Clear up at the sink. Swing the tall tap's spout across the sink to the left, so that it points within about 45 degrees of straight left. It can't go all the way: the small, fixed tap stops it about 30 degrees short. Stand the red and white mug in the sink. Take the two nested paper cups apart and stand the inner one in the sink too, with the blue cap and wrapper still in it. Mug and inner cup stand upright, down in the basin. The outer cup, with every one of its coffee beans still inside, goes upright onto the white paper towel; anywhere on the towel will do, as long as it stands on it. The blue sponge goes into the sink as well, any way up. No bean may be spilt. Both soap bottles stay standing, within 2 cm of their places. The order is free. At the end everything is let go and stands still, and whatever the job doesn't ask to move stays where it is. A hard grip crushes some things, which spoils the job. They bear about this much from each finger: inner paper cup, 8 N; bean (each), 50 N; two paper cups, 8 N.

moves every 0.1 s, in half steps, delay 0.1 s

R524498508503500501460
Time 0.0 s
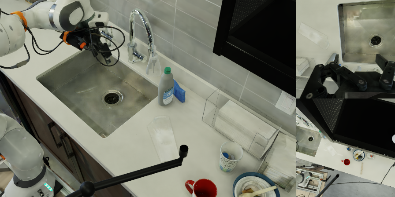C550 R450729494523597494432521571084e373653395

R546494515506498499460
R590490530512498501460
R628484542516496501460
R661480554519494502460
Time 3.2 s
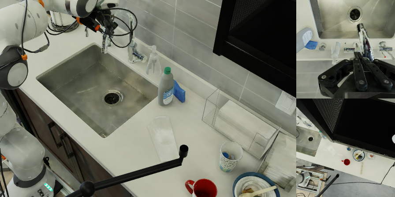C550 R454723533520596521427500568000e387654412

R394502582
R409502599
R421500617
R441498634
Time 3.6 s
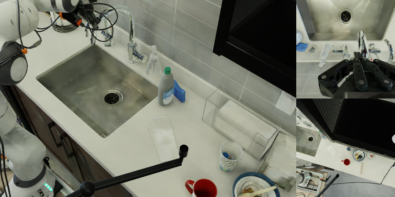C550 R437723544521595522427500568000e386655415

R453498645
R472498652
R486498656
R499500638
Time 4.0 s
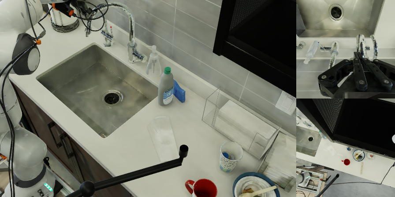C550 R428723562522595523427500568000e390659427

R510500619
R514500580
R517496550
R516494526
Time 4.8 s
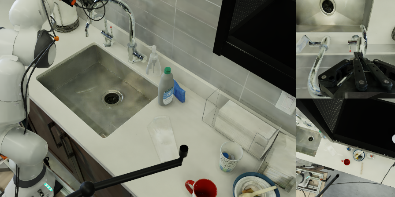C550 R427724578520595522427500569000e396668444

R507498505
R504500503
hold
hold
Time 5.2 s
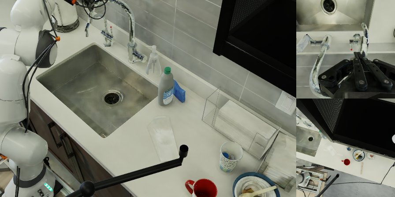C550 R429723579522595521428501570000e396669445

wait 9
R514500475500494500500
R528500454497490499500
R557500414495480498500
R578498381493470499500
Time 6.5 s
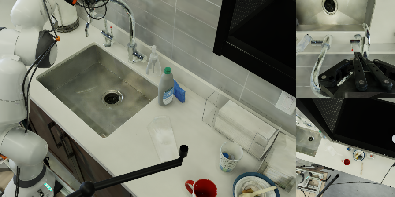C550 R430723577522595520427502568000e397668444

R598498357493462499540
R608498343493458499540
R614502342497452499540
R619504346500446500531
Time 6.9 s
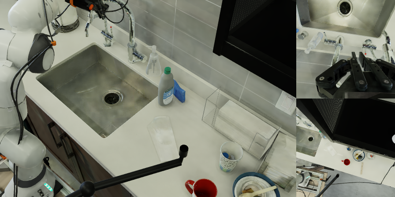C550 R446723560519596518417506556015e398662433

R628506355502442499523
R634508363504440500514
R638508375506442499505
R643508384506442499500
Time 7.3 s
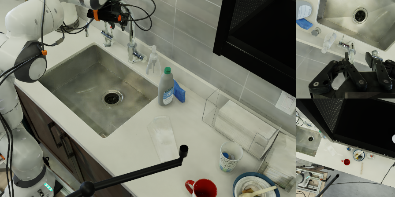C550 R467724539513597520405506531042e398658422

R645508394508444498500
R646508400508446498500
R650512407507444501500
R654516414505442502500
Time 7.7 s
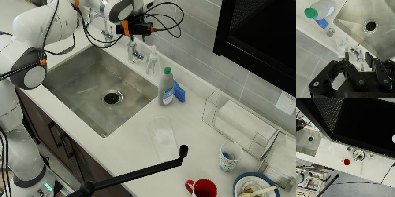C550 R490725521508597523400507505042e402658419

R656518427505438502500
R659522438505436502500
R661528451505434502500
R664534460506434504500
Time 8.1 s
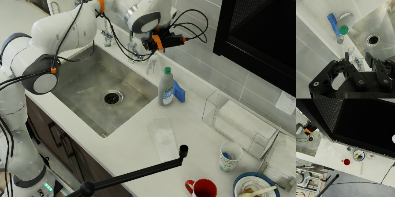C550 R513730505500597523404507473042e416664420

R659552472506436504500
R654570479508436503500
R627590493510452502500
R603604503509468500500
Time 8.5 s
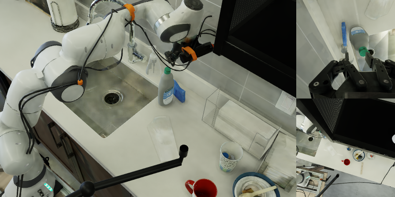C550 R533740498491597522415504447042e433677424

R570612513509482500500
R543612518508490498500
R529600521507494496500
R522590520509496495500
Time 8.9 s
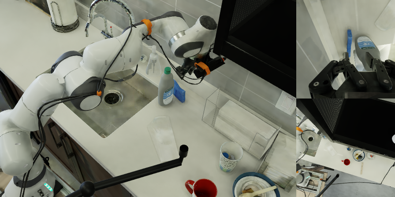C550 R539756498488597522418503442042e442688427

R514584515506496495500
R510580511506496495500
R506574508506496495500
R505570506506498495500
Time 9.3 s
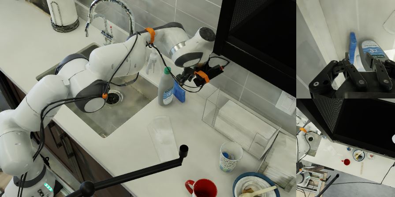C550 R540771500488597522419503442042e444692428

R506546504506498495500
R508524503506498495500
R510506502506498495500
R512498501506498495500
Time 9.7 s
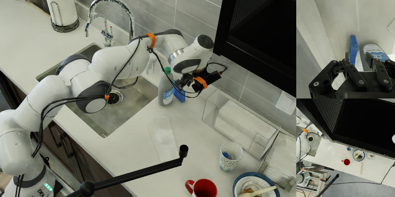C550 R540777501488597522419503442042e444693428

R512496501506498495500
R512496501506498495500
R507498501504498495500
hold
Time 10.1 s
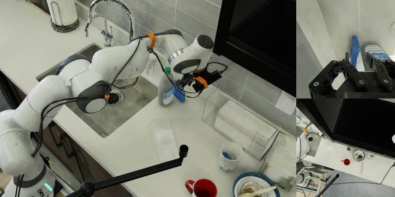C550 R541777501489597523419505441042e444693428

hold
R495496498
R495494498
R495494498
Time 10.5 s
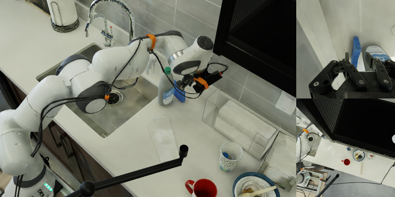C550 R541778501490597524420507441042e444692428

R497496499
hold
hold
hold
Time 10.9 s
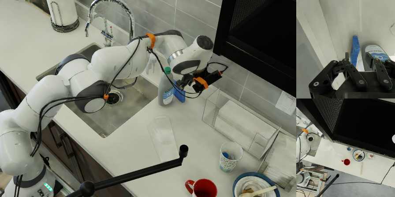C550 R541777501490596524420507441042e444692428

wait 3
R498520505
R496540509
R493560513
R492572515
R495574516
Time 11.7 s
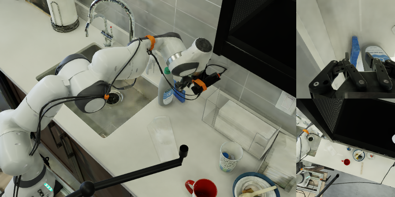C550 R540781501490596524419506441042e444692428

R495570516
R500550513
R503530510
R505514509502498499460
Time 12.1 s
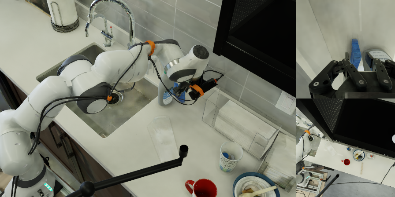C550 R538790502489596525419506441042e445694429

R506506508501498497460
R506504508502500499461
R505504506500500500470
R504506507500500500479
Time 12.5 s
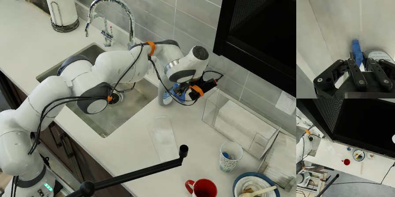C550 R538790503490596525419507441012e445694429

R505506504500500500488
R505504504500500500491
R505504504500500500491
R505502504500500500491
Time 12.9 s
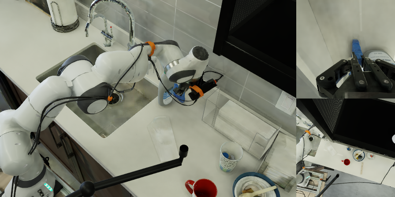C550 R538791503489596525420506441009e445694429

R505500504
R505500504
hold
hold
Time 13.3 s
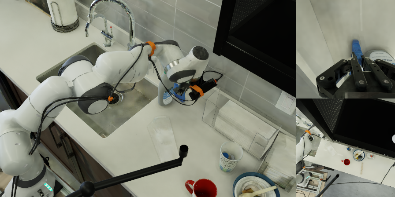C550 R539791504490596525420507441009e445695429

hold
R498500496
R497498495
R497498495
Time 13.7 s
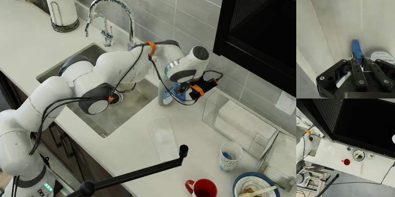C550 R539791504490596525420507441009e446696429

R497498495
R497498495
R497498495
R497498495
R496498497
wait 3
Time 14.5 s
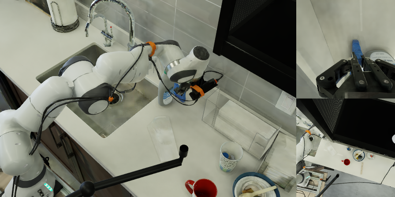C550 R539791503490596525420507441009e446695429

R501474497
R504448495
R508414494
R510386493
R509358491
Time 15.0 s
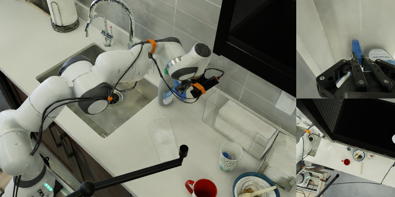C550 R540785503489596525420506440009e445695429

R505340488
R504326487
R503318485
R502314486
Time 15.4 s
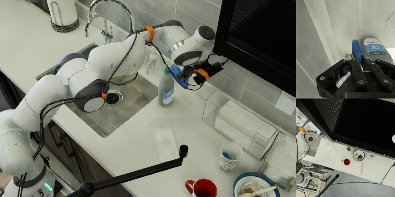C550 R540762502488596525420506440009e443690428

R502316486
R480336492498514496491
R460358500498524496491
R434406512496540497491
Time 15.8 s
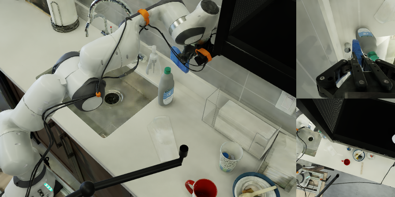C550 R537734501489596526419506442009e441687427

R421448512495542498491
R386476514495558498491
R403498505496548497491
R371508503496562497491
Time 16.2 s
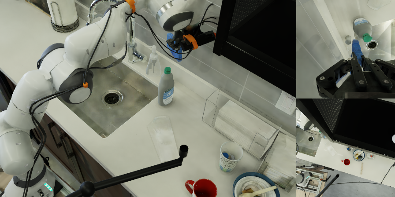C550 R528723506494596527409506460009e431676425

R343512500498574496491
R316518505498588496491
R294524503497594495491
R296550493495600494491
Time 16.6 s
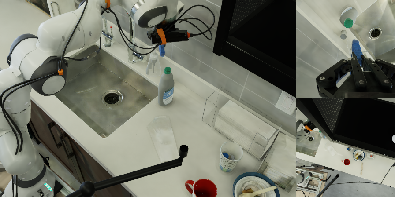C550 R509722512502596528400503494009e413663420

R311568487494602492491
R337596485495590491491
R359616485497576490491
R391642484499550489491
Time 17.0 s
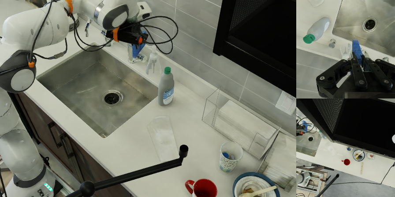C550 R481730516512597520409502541009e394655413

R414662486501528488491
R441676486501512488491
R459682485501506488491
R474686489502502490491
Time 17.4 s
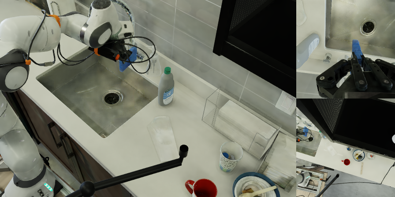C550 R468753515516597517417504555009e390654412

R482688496503500492491
R487690500504498494491
R487690505504496494491
R488690506504496494491
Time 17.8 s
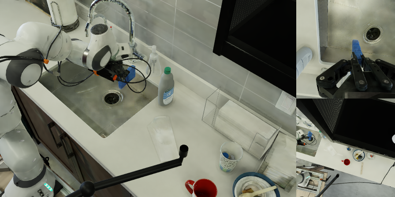C550 R466780513518597516418506556009e398657419

R487690509504496495491
R482682514505496497491
R479676515506496499491
R481648521506496499491
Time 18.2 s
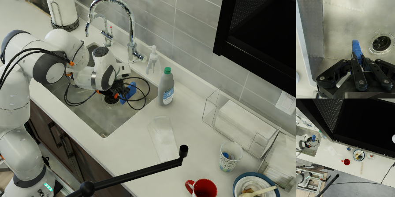C550 R465808511520597515418508557009e411666431

R486626525506496499491
R490594528506496499491
R492572529508494498491
R491554527508494498491
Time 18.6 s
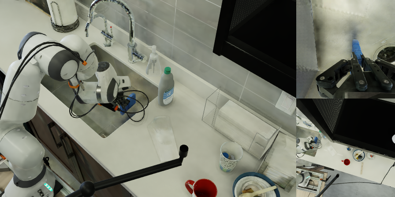C550 R464827511519597514418508557009e417676443

R490544523508494498491
R486528521506494499491
R483516520506494499491
R483506520507496501533
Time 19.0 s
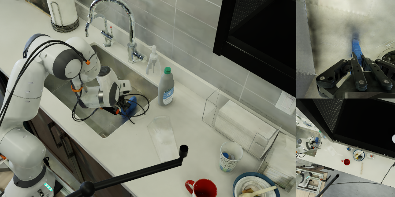C550 R465834512520597514418509557009e418681448

R482502518507496501533
R481502516507496501532
R480502515507494501524
R483502511505496502516
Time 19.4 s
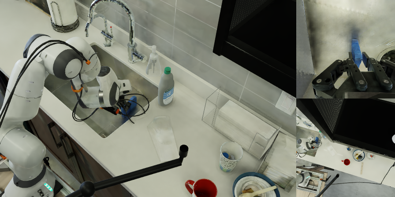C550 R465834513521597516418508556035e418682449

R487502505503498501507
R492500502
R496498500
R497498499
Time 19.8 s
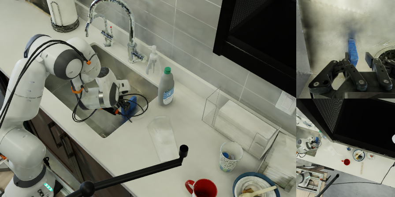C550 R463834514520596517417507555042e418683450

R498498496
R498498496
R498498496
R498498496
R498498496
R498498496
R498498496
R499498498
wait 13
R494474496
R489448497
R486406494500500500490
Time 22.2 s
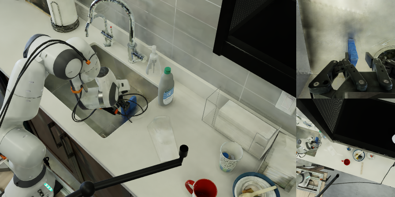C550 R463833514520596518417507555042e417681448

R485376488498500501490
R491340478496500502492
R497316468
R501304459
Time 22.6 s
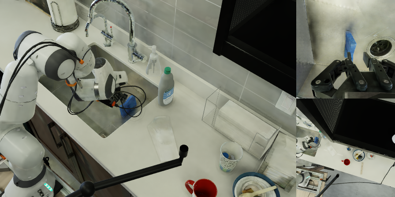C550 R461813516520596519418506557032e412670436

R503300453496496500500
R514312432492490502500
R528326416490486503500
R551354388480468510500
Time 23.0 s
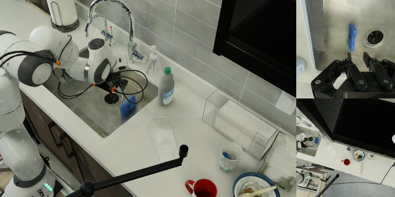C550 R464785509519596518417507556032e399658419

R569378372472452516500
R588410360468444521500
R604430365468442521500
R613450370468440521500
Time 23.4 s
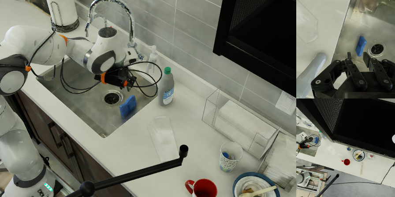C550 R474770490512599507408509538032e390654410

R617464372467440519500
R623470371464438517500
R628474373462438513500
R633476373463440510500
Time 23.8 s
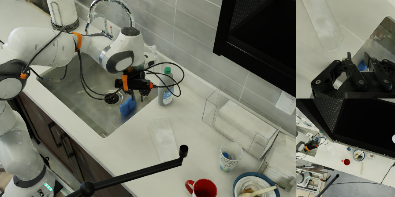C550 R491762464505599489400506506032e394654408

R634478372463442508500
R635480370463442506500
R636482367462442504500
R633488366465446502500
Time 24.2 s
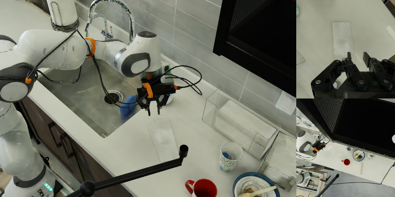C550 R506759444510596474402505482032e400655408

R632492367471450501500
R631498370481460503500
R634504372492466502500
R637510373496470502500
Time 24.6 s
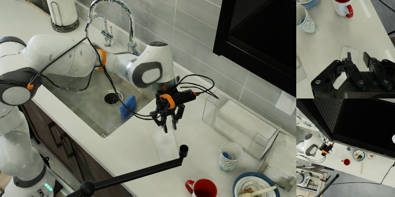C550 R521756422516592463408501461032e405657406

R639516372498472501500
R639520372500474500500
R639524372500476500500
R637530378501476502500
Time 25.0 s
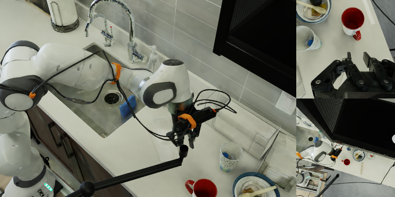C550 R538757398521591464413500450032e413659403

R635536383501478502500
R618550410504480503500
R601562434503484501500
R578572464504488500500
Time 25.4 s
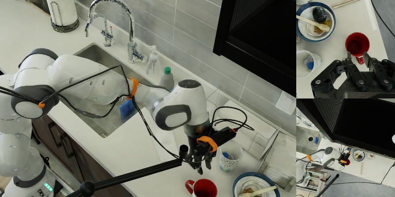C550 R549760382523591464417499445032e421663401

R563576483504490500500
R548558498504492500500
R542536503504494500500
R536520504504494500500
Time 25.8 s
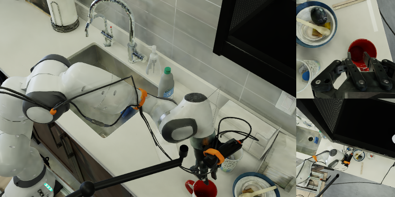C550 R554769377523591465418499443032e428667400

R534510505504494500500
R531510504504494500500
R530512505504496500500
R526514502
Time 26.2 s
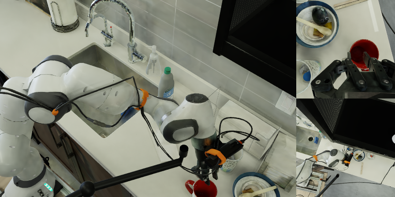C550 R556769378523591466419499442032e429668400

R521512501
R513508503
R505504502
R500498504
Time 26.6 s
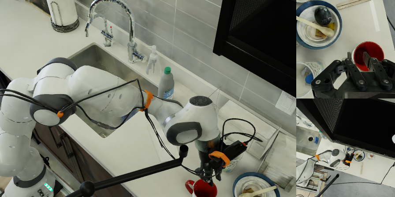C550 R559771378524591467419499441032e432670400

R496496502
R495494503
R494496501
R493496499
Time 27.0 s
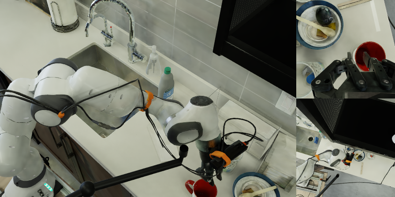C550 R559771378524591467419500441032e432671400

R493496499
R493496499
R494496501
R494498501
R494498501
R494500501
R493500499
R493502499
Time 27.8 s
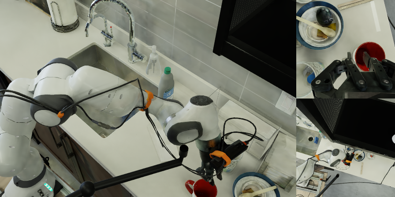C550 R559770378524591467419500441032e432670400

R491502500
R496520500
R499536498
R504552498
R510564497
